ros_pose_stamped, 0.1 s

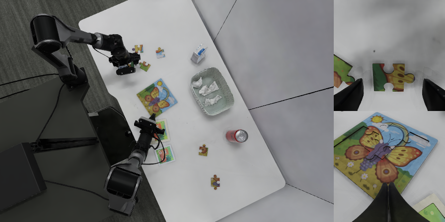R 257 -16 24, 54 62 -56, 75 -66 0, 0. L 246 275 28, 2 0 -100, -95 31 -2, 69. Camera 275 -124 1032, 5 10 -99, 91 -40 1
right_pose: {position: {x: 0.2574, y: -0.0157, z: 0.0237}, orientation: {x: -0.805, y: -0.367, z: -0.426, w: 0.192}}
right_gripper: {position: 0.0000}
left_pose: {position: {x: 0.2456, y: 0.2754, z: 0.0278}, orientation: {x: -0.589, y: 0.808, z: -0.008, w: 0.008}}
left_gripper: {position: 0.0693}

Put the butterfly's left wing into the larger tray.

right_pose: {position: {x: 0.2499, y: -0.0230, z: 0.0110}, orientation: {x: -0.818, y: -0.373, z: -0.399, w: 0.181}}
left_pose: {position: {x: 0.2452, y: 0.2755, z: 0.0128}, orientation: {x: -0.589, y: 0.808, z: -0.004, w: 0.003}}
left_gripper: {position: 0.0702}
